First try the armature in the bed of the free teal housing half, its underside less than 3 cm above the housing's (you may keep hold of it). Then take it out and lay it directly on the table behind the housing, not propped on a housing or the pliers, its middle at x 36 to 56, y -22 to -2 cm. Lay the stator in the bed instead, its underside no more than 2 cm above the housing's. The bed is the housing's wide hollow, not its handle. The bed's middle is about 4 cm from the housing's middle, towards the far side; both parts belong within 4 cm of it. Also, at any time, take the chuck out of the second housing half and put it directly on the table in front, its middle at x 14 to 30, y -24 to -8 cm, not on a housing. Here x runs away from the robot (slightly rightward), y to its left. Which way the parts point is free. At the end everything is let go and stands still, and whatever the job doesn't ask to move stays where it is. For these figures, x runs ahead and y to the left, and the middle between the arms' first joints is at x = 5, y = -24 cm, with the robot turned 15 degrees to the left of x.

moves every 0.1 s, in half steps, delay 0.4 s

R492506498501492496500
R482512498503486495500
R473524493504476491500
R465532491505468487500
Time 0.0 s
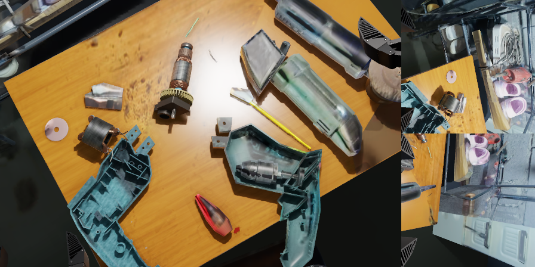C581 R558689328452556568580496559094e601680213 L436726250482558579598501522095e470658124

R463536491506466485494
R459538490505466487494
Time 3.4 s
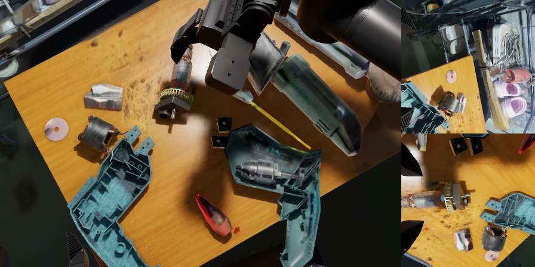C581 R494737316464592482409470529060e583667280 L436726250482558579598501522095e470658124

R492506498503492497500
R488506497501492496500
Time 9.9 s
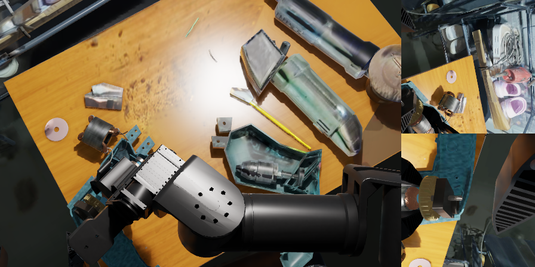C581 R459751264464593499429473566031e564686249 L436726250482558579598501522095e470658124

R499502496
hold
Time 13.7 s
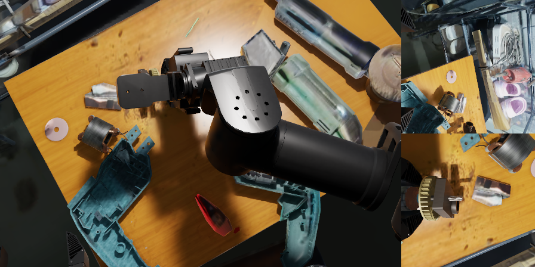C581 R485754313471593521485474595031e570683257 L436726250482558579598501522095e470658124

R502504499500500500507
R504506499
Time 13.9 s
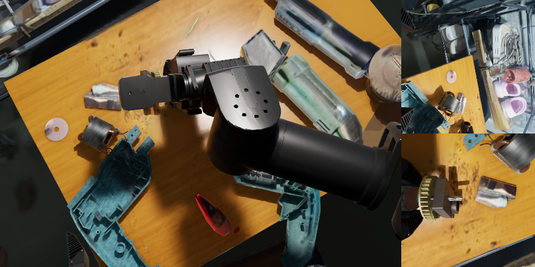C581 R485755313471593522485473595031e570683257 L436726250482558579598501522095e470658124

R505506497
R505504497
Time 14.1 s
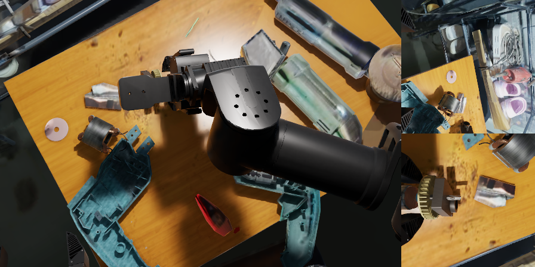C581 R485754314471593522485473595046e570683257 L436726250482558579598501522095e470658124

R504504499
R508484494
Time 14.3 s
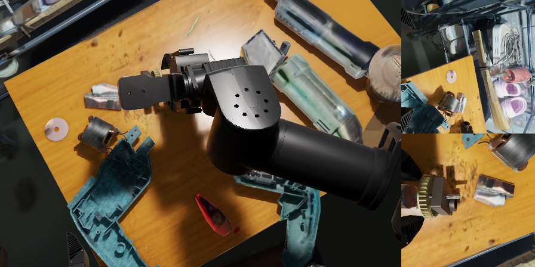C581 R484754314470593522485472595047e570683257 L436726250482558579598501522095e470658124

R513462489
R516440485
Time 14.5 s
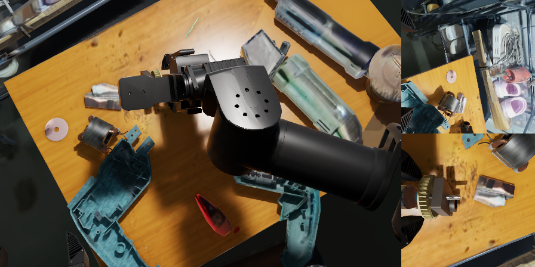C581 R485754314470593522485473595047e570683257 L436726250482558579598501522095e470658124

R518430484
R512442486e523486522
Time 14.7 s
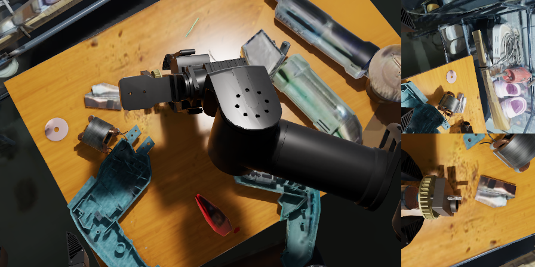C581 R486754313471593522485473595047e571683257 L436726250482558579598501522095e470658124

R506458493e515488520
R501478494
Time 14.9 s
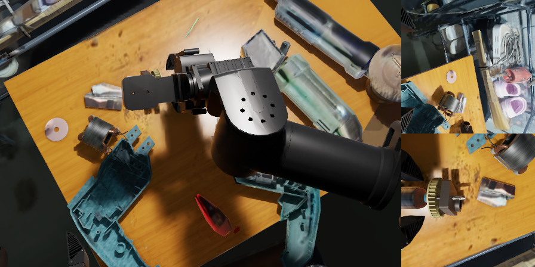C581 R488748312471593522486473595047e574683258 L436726250482558579598501522095e470658124

R498492500
hold
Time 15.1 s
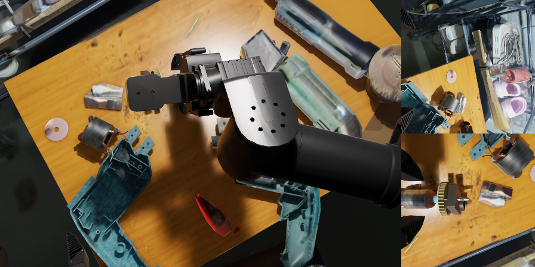C581 R490742310471593522486473595047e577682260 L436726250482558579598501522095e470658124

hold
hold
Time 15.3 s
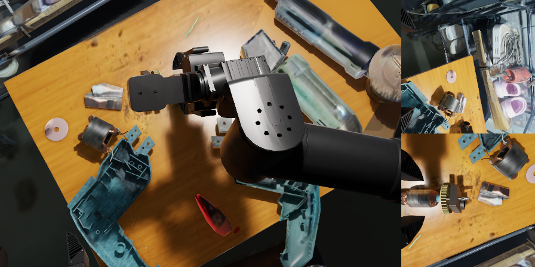C581 R490740310471593522485473595047e578681261 L436726250482558579598501522095e470658124

R487498495498506501500
R475500485495512505500
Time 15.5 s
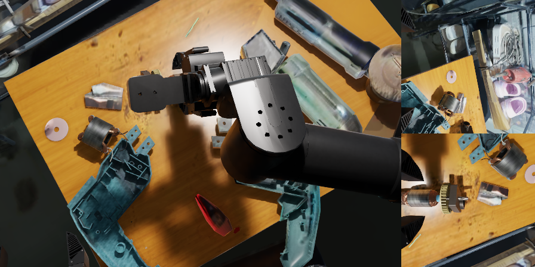C581 R490739310471593522485473595047e577681261 L436726250482558579598501522095e470658124

R455502474493518511507
R448504470490524514507
R441506463488526516511
R439506462488528516508
